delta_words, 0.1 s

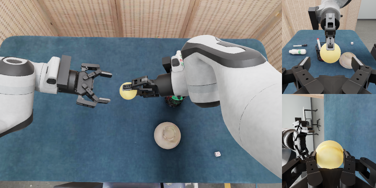R -32 608 249, -93 38 0, 38 93 0, 48. L -103 581 248, 93 37 0, 0 0 -100, 85. Camera 830, 1 93 36, 100 -1 0

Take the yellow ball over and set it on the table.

R right 0 tipaway 0 close 40 L right 33 down 17 away 1 tipaway 0
